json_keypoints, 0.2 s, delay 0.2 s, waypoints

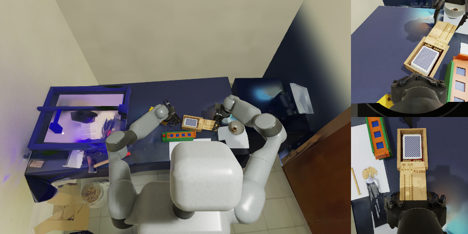R 599 -241 48, 4 21 -98, 98 -19 0, 83. L 642 -17 35, 28 -50 -82, -92 -39 -8, 0. Camera -87 24 1347, 50 0 -86, -1 -100 -1
{"right": {"points": [594.1, -266.4, 164.8, 548.1, -230.8, 47.8, 649.7, -250.5, 47.6]}, "left": {"points": [608.5, 42.2, 133.2, 632.7, -21.2, 33.8, 651.1, -13.4, 35.3]}}

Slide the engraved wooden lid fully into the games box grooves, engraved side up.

{"right": {"points": [597.8, -247.1, 164.8, 557.9, -212.9, 47.8, 646.9, -230.0, 47.5]}, "left": {"points": [608.9, 42.6, 134.4, 633.3, -20.9, 35.0, 651.7, -13.3, 36.7]}}
